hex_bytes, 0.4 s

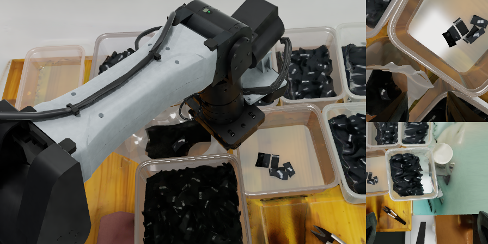R 318 403 262, 0 89 46, 100 1 -2, 98. L 21 597 347, 8 99 9, 63 2 -78, 38. Camera 703, -7 85 53, 100 8 0

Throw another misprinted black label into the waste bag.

8008008008008008000008F787F82F81B835B7B9A5
